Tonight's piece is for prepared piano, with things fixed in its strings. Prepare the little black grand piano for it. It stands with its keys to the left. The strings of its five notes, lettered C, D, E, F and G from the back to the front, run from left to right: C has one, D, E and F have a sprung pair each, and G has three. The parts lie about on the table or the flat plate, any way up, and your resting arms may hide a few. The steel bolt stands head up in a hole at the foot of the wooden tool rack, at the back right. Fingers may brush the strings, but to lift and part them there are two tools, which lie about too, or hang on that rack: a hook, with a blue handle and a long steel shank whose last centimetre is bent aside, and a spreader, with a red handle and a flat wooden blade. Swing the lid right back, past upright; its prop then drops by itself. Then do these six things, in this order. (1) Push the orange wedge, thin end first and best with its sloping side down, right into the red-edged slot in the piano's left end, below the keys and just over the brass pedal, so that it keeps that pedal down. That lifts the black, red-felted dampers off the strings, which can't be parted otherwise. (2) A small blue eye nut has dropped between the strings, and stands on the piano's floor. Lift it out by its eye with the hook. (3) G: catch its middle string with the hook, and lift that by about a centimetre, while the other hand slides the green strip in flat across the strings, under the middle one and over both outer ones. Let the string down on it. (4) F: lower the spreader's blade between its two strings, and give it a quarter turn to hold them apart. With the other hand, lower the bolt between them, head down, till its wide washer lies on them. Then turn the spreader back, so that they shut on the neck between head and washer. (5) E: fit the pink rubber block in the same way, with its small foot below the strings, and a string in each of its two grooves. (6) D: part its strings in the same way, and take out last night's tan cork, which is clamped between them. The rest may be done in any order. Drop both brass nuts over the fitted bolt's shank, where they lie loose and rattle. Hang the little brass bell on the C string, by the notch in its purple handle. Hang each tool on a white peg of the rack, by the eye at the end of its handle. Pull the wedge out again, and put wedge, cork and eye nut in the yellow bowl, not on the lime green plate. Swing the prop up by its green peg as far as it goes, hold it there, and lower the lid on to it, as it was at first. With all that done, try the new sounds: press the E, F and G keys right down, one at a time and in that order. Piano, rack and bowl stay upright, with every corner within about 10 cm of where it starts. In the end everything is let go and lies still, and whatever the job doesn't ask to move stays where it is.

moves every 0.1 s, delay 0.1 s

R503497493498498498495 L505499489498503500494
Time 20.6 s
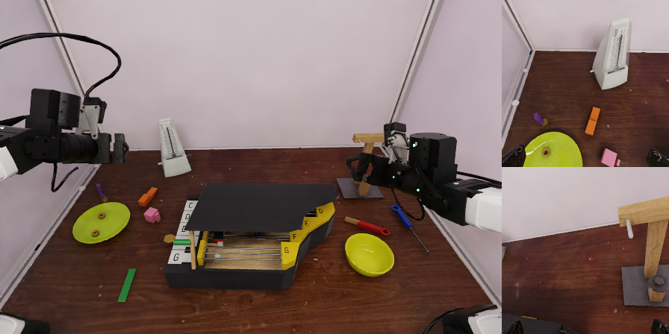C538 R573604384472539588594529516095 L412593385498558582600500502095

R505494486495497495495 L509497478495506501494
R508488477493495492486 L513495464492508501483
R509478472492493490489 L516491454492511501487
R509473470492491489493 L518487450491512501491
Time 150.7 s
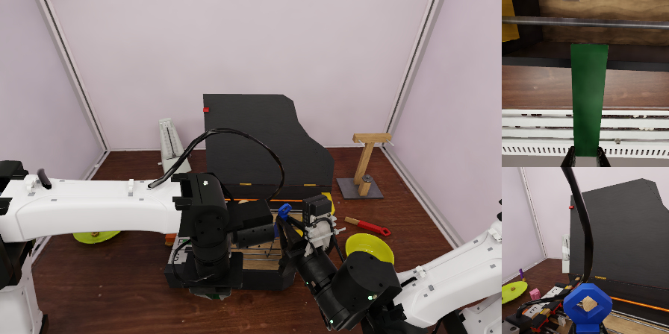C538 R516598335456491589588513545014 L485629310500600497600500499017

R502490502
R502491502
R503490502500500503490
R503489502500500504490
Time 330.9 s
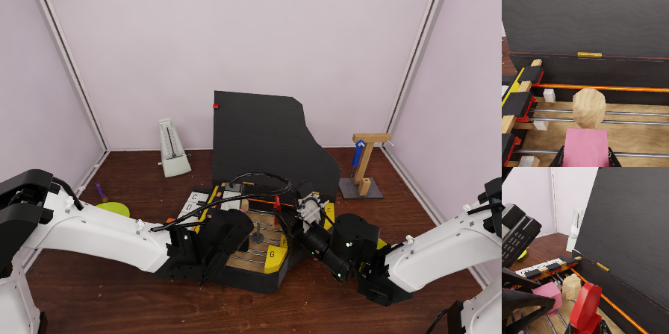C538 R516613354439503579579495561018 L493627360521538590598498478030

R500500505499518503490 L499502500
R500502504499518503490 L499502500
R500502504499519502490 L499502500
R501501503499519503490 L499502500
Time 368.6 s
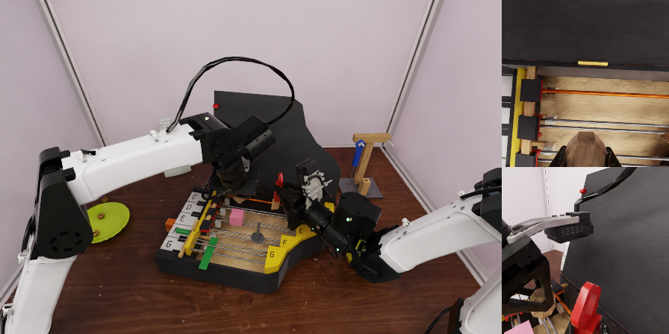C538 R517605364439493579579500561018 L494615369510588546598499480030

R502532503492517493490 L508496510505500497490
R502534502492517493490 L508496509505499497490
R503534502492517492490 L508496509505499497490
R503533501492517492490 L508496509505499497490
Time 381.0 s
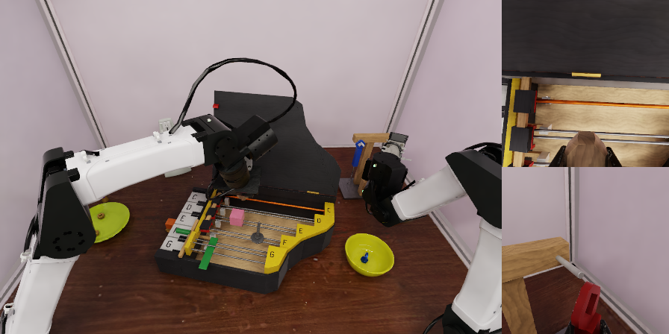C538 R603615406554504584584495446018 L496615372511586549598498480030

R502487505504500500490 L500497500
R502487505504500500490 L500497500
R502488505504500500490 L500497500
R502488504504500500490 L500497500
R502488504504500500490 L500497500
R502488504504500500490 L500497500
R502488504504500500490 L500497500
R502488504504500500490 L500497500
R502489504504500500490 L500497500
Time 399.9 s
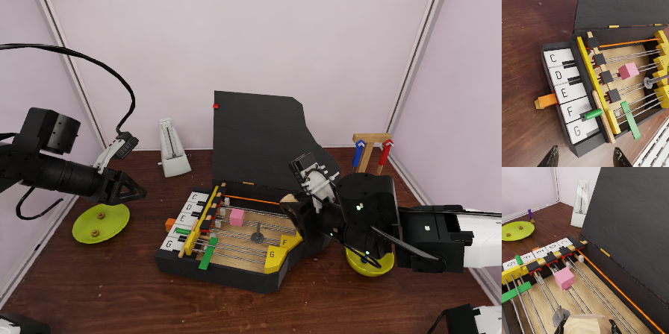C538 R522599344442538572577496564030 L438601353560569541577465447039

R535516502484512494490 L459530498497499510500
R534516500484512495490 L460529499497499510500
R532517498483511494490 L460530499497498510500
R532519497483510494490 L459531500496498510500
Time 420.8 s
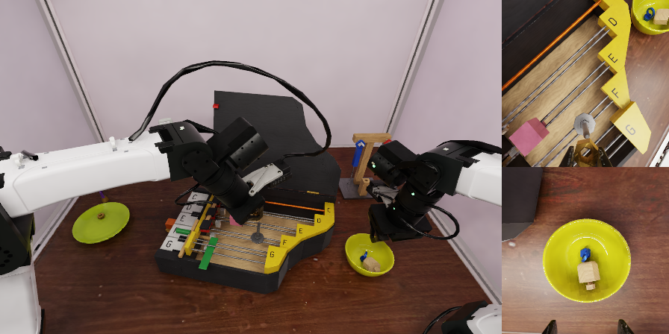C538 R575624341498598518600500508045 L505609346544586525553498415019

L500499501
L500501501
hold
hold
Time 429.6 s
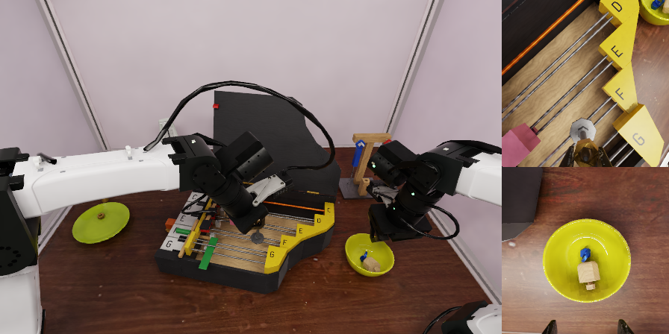C538 R575624341498598518600500508045 L506617346541588524553499415018

L499502503
L499501504
L499500504
L499498504
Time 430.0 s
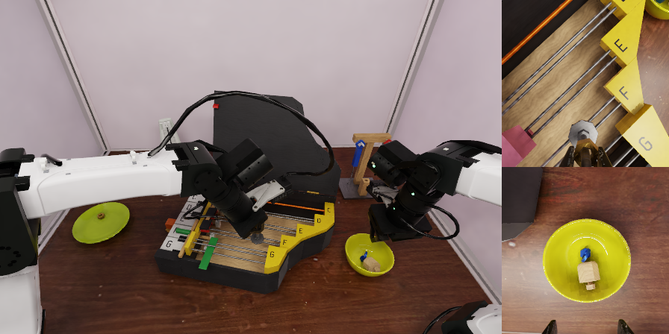C538 R575624341498598518600500508045 L506620346540588524553499415018

L500492504
L500487505
L500486505
L500486505
L500486504
L500486504
L500486504
L500486504
L500486504
L500487504
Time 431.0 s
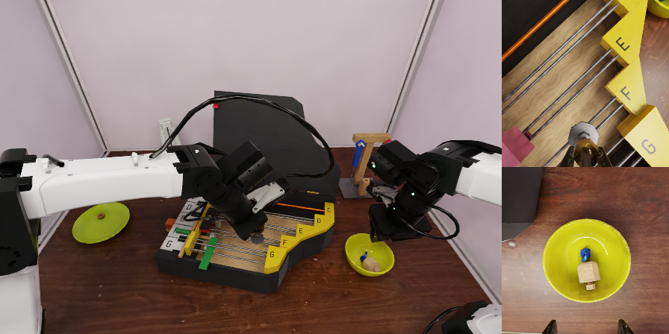C538 R575624341498598518600500508045 L506620346541588525553499415018

L500489503
L499493502
L499495501
L498495501
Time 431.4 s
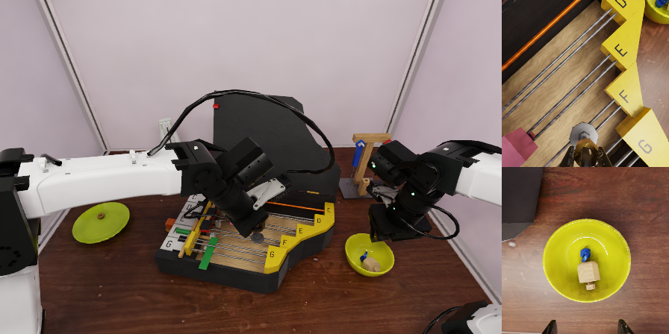C538 R575624341498598518600500508045 L506619346541588525553499416018

L498495501
L499496501
L498495501
L499495501
L499496501
L498496501
L498496501
L499496501
R496499502502497501500 L498496501500500499514
R492499503504495503500 L499495501500500499514
R485497506510490507500 L497489499500500499513
R478495509514487510500 L495482498
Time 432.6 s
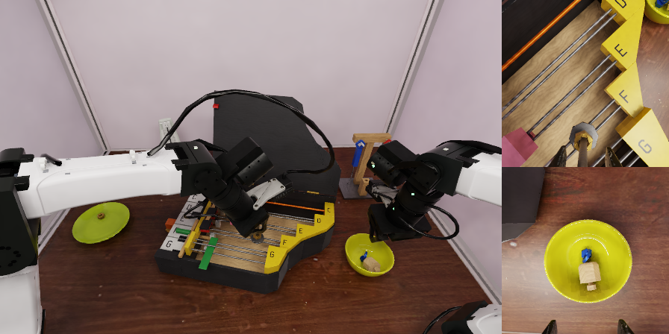C538 R574623342495597522599502512045 L506618346541587525553499416031

R474495510517484512500 L490468495
R471495512518483512500 L485458493
R477498510513487509500 L485463493
R478498511512488509500 L472474498500495500500
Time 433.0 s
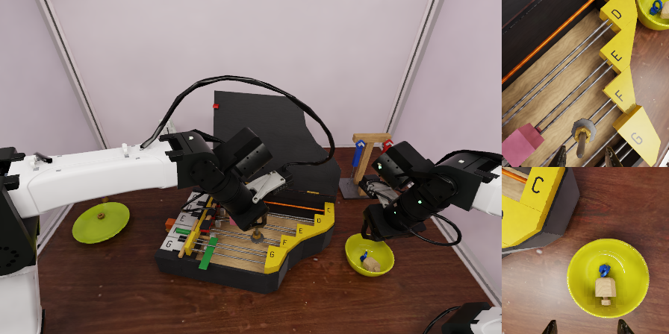C538 R568622343483593533596508525045 L506610346543586526553499416031

R479498511512488509500 L459490503499490502500
R479498510512488509500 L452500507498487503500
R478496509513487509500 L446509513498483504500
R476494510514487510500 L447513515499482503500
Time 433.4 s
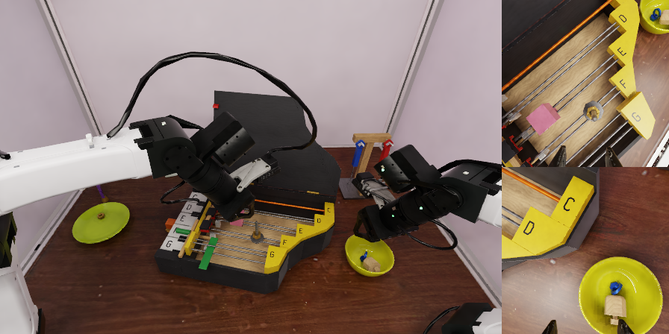C538 R565621345475588540593511535045 L496606347542586529560498420031

R476495510514487510500 L447518515499481503500
R481497508511490508500 L462513512500486501500
R480495509511489508500 L465510515501485500500
R479494509512489509500 L465509516502485499500
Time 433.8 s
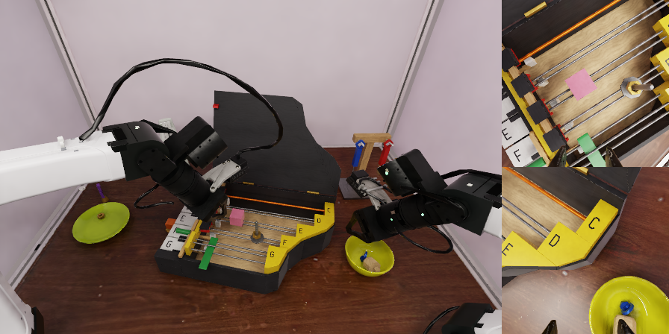C538 R561621347466582546589513544045 L482609349534588533571499429031

R477494509513487509500 L457514517502483499500
R481495507511490508500 L465511514502486500500
R480492508512489508500 L465509514502485499500
R480492509513489509500 L465509515502485499500
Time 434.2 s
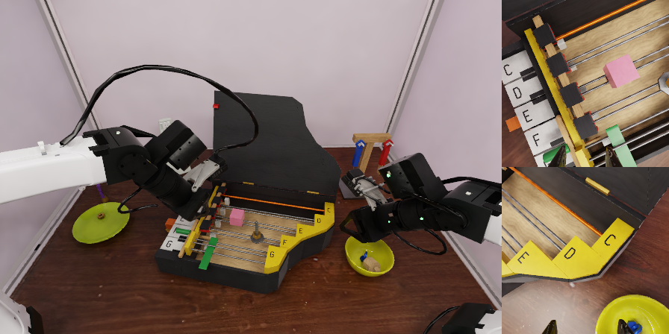C538 R557620349457576550584514552045 L472612353530587538579499439031

R479492510514488510500 L456515516501483500500
R482493508511490509500 L463513513501486501500
R481491509512490509500 L464511513502486500500
R481489509513489509500 L464512513502486500500
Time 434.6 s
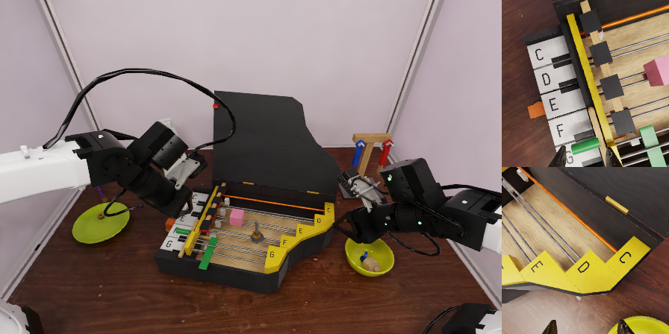C538 R553620350449569551579514560045 L462614356525587542586500449031

R480490510515488510500 L455516515501483500500
R484491508512490509500 L464513513501486501500
R483490509513490509500 L464513512501486500500
R482489509514489510500 L464514512501486500500
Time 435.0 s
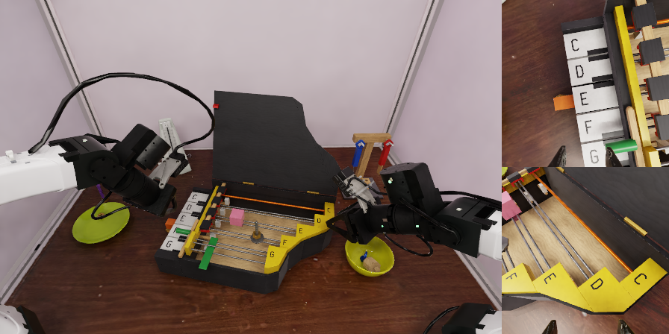C538 R548619351440561552572513568045 L451617359519587545592500461031

R480490510515489510500 L454517513501483501500
R485493509511491508500 L463513511501486501500
R484491509512491508500 L465512511502487501500
R483489509513490509500 L464513511501486500500
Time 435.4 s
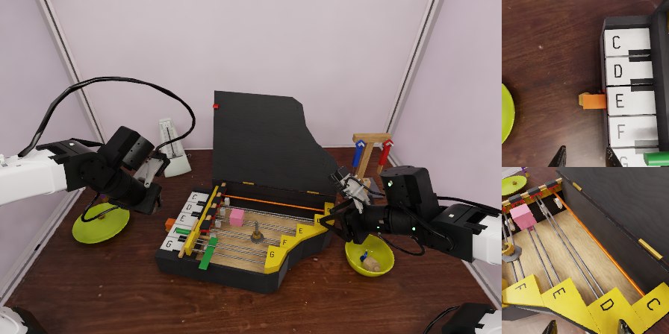C538 R544617353432551552565510575045 L439620363513587548597500475031

R482491509515488510500 L455517513501484501500
R486493507512490508500 L463514509501487501500
R486492507513490509500 L464514509501487501500
R485490506514489509500 L464514510501487501500
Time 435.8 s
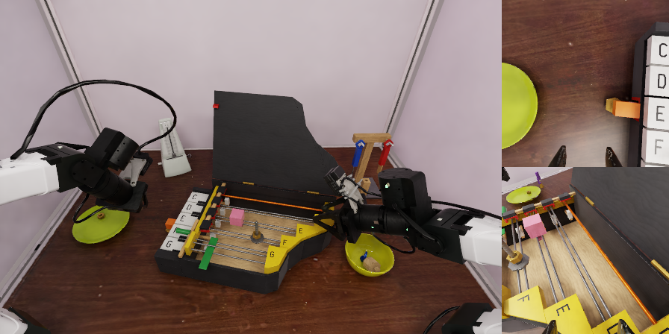C538 R540617354426544550559508580045 L430622366507587549599500486031

R483492506515487510500 L455516512501484501500
R488494505512490508500 L464515509501488501500
R490492503512491507500 L465515508500488501500
R492491502511492507500 L464515509501488501500
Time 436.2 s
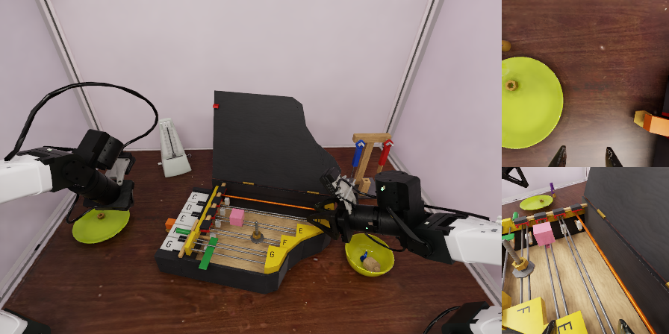C538 R537618356419536547552505585045 L419625369500586550600500500031

R492493501511492507500 L455517511500485501500
R495498501508494505500 L465518507499488501500
R497494501507496504500 L466519507499489501500
R498488503506498504500 L466522508498488501500
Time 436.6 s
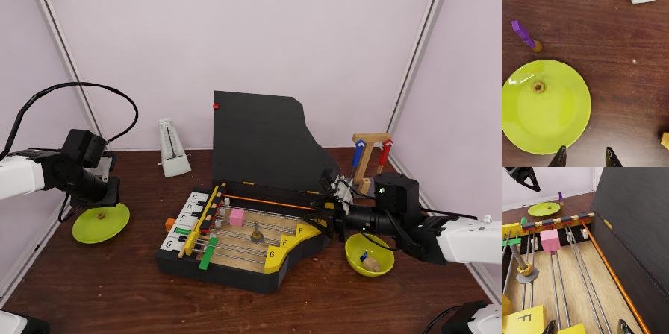C538 R535617356416531545547501588045 L407626373493585552599499514031

R498485503505499504500 L457524510498486501500
R499487503504499504500 L465523507498488501500
R499487503504499504500 L471523506498491501500
R499487503504499503500 L477522506499492501500
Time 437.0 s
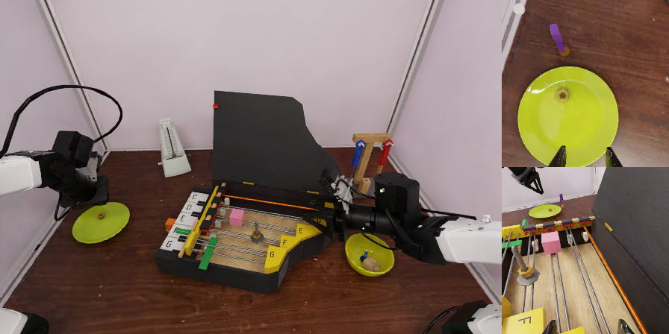C538 R535617356416530545547501588045 L397629376487585551597499525031

R499487503504499503500 L476524506498492501500
R499487503504499503500 L476524504498492501500
R499487503504499503500 L480522503498493501500
R499487503504499503500 L484519501498495501500
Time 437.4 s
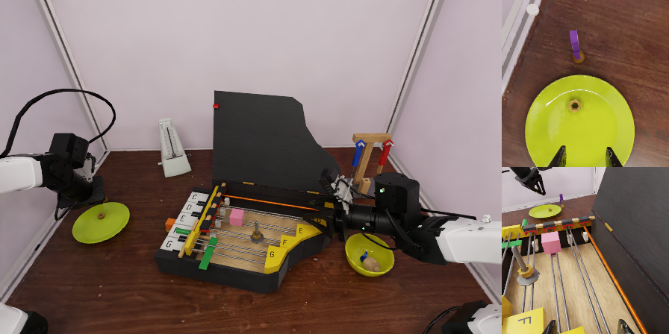C538 R535617356416530545547501588045 L391632378484585550595499531031

R499488503504499503500 L489519500498496501500
R499490502504499503500 L492520499498497501500
R500492502503499503500 L493521499498498501500
R500494501502499502500 L493523498497498501500
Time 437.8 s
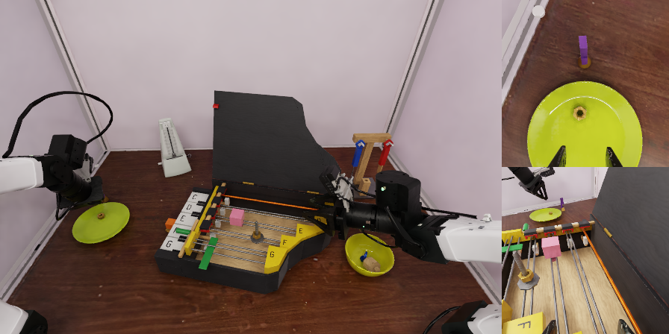C538 R534615357415528545546500589045 L390634380483585551594499533031

R500496501 L493524499497498501500
R500497500 L494521498497498501500
R499497500 L494518496497499501500
R500497501 L495515495497499501500
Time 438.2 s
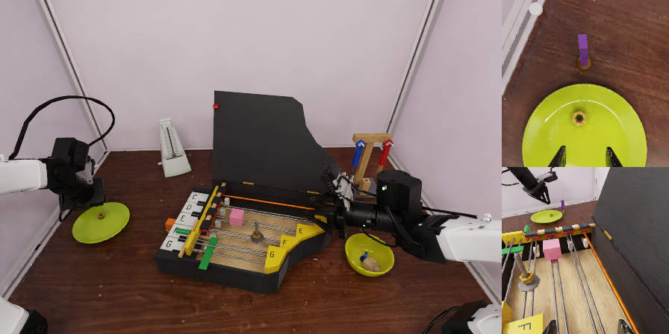C538 R534615357415527544546500589045 L390636381483585550594499533031

R500497501 L495514494497499501500
R500497501 L495514494497499501500
R500497501 L495514493497499501500
R500498501 L495515493497499501500
R500498501 L495515493497499501500
L495515493497499501500
L495514493497499501500
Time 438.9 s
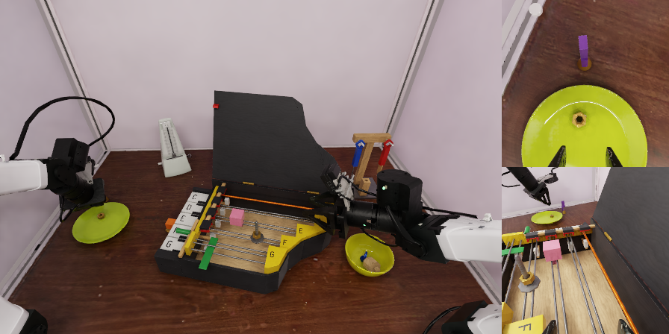C538 R534614357414526544546500589045 L389636381483585551594499533031

L495514493497499501500
L495514493497499501500
L495514493497499501500
L495513493497499501500
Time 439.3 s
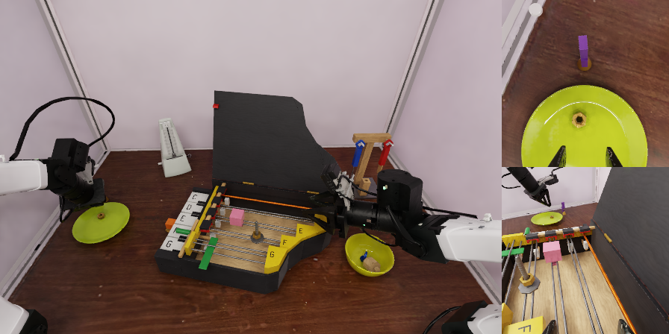C538 R534614357414526544546500589045 L389636381483584551594499533031

L495513493497499501500
L495513493497499501500
L495514493496499501500
L495513493497499501500
L496512494497499501500
L497511495497499501500
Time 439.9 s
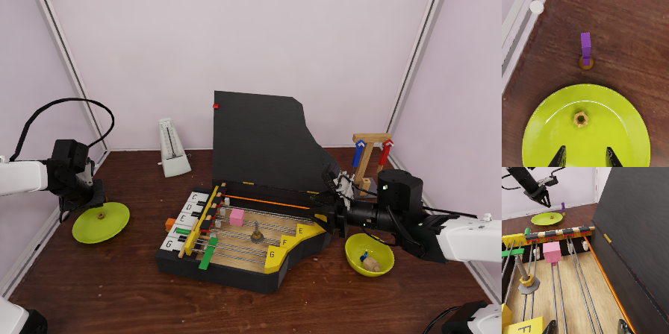C538 R534614357414525545546499589045 L389637381483585550594499534031

L497510496
L497509496
L497509496
L497509496
L497509496
L497509496
L497509496
L497509496
L497508496
L497506496
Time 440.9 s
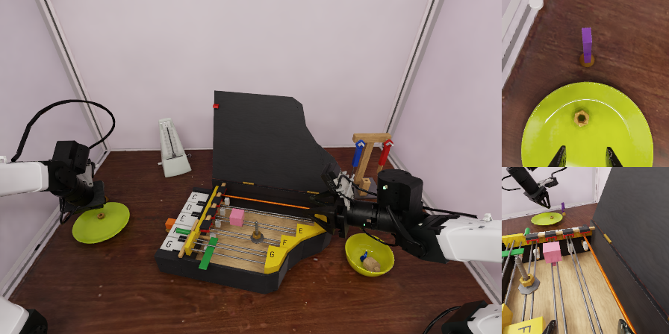C538 R534614357414525545546499589045 L389639380482586548594500534031

L498503498
L498501500
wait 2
L498506501498502499506
L498511503497505499506
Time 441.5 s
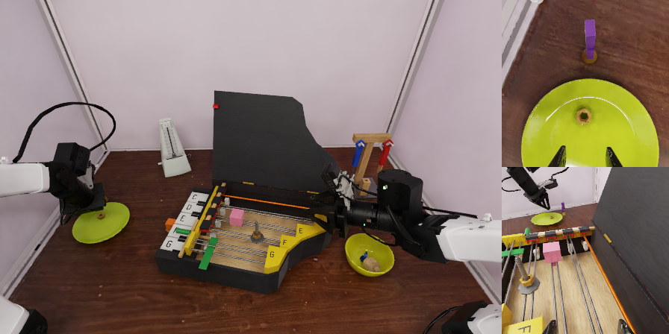C538 R534614357414526545546499589045 L388640380482586548594501534033

L497519506495508498513
L499521509494511498510
L501518511495512497507
L503509512498510497500
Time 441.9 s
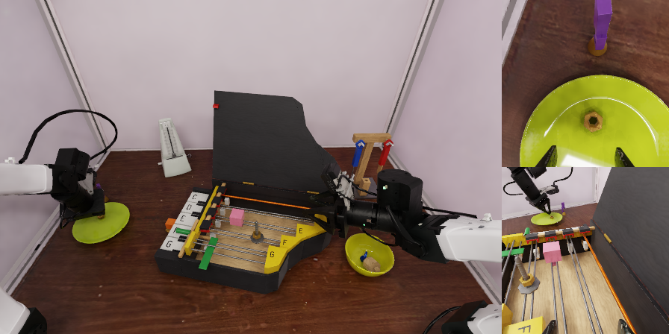C538 R534614357414526545546500589045 L385649378484590540595504530045

L504501515501508497500
L505497517504506498500
L504498517504505498500
L504499515503504498500
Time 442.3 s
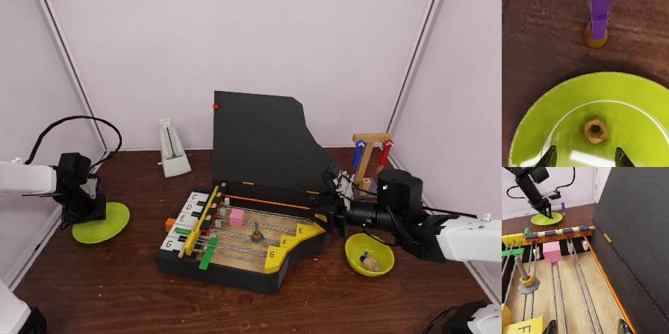C538 R534614357414526545546500589045 L385652380486591539597504526046

L504498513503504498500
L503498513503503498500
L503499513503503498500
L503499512503503497500
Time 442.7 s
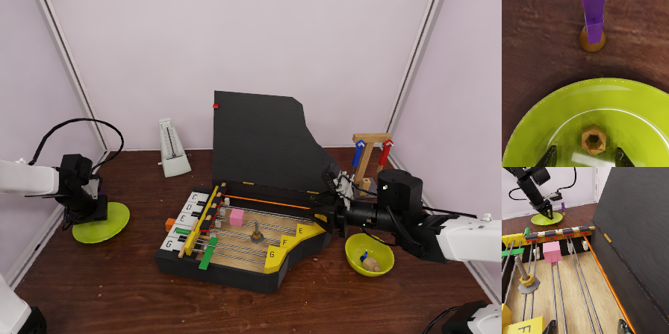C538 R534614357414526545546500589045 L385653381486591540597504525046

L503499510502503497500
L504499507501503497500
L504499505500502498500
L504499505
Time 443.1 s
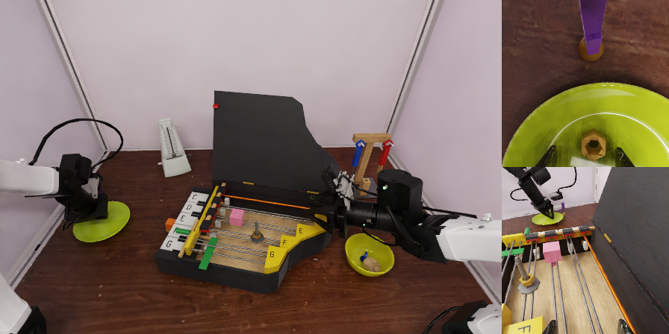C538 R534614357414526545546500589045 L385653382487590541597503524046

L504499505
L504499505500502498500
L505499504500502498500
L505499504500502498500
L505499504500502498500
L505499504500502498500
L505499504500503497500
L505499504500502498500
L504499503
L503499502
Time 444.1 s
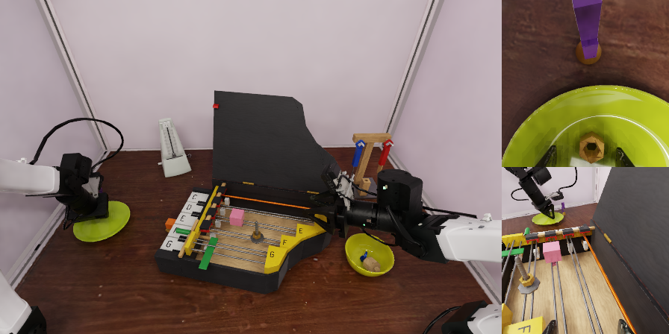C538 R534614357414526545546500589045 L385653383487590542597503524046

L503499501
L503499501
L503499501
L503499501
L503499501
L503499501
L503499501
L502499500
L502499500
hold
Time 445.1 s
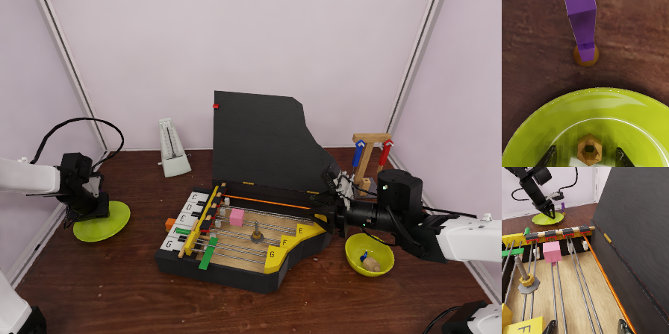C538 R534614357414526545546500589045 L386653384488590542597502523046

hold
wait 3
L500499499500501500460
L500499499500500500460
L500499499500500500469
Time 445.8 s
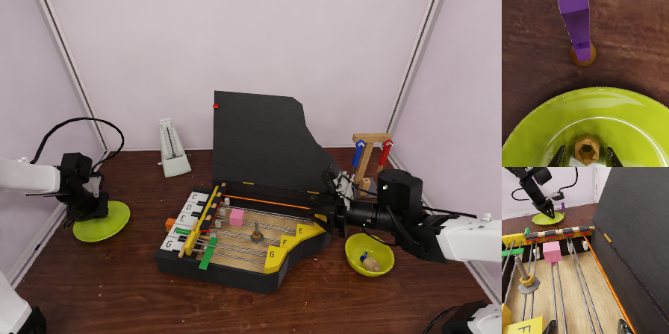C538 R534614357414526545546500589045 L386653384489590542597501522017

L500499499500500500484
L499499499500500500484
L499499500500500500484
L500492500
L500485499
L504470499500501500490
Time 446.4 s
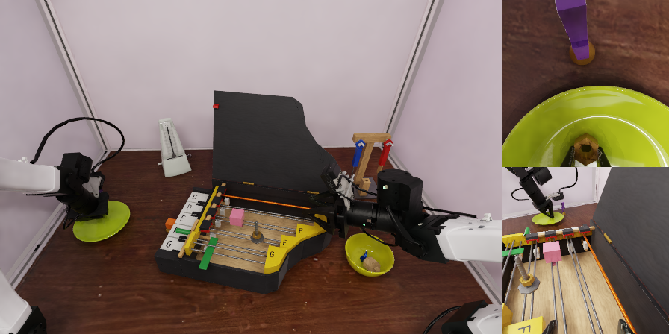C538 R534614357414526545546500589045 L386653383490591541598501522017

L509457498501502500490
L522455494502505500490
L533458489504508500490
L542469484503511500490
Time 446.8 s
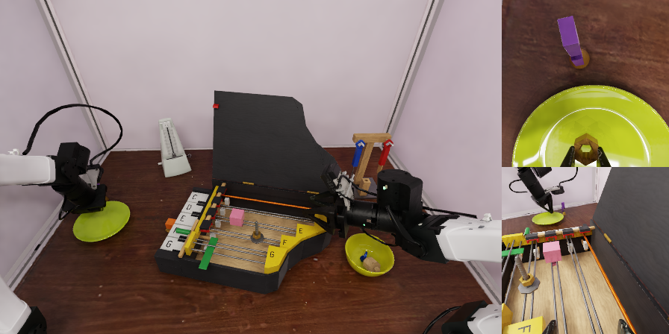C538 R534614357414526544546500589045 L390643384491590542598501518017

L543478480501511500490
L542483478500510500490
L540486476500509500490
L540487476500509500490
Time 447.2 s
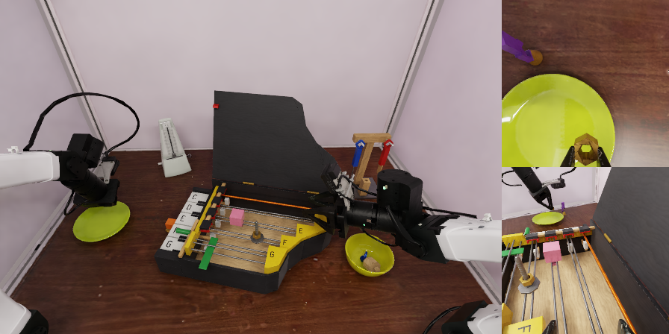C538 R534614357414526544546500589045 L406635380499589545600500501017

L539487476500509500490
L538488476500508500490
L538488477500508500490
L538486478501508500490
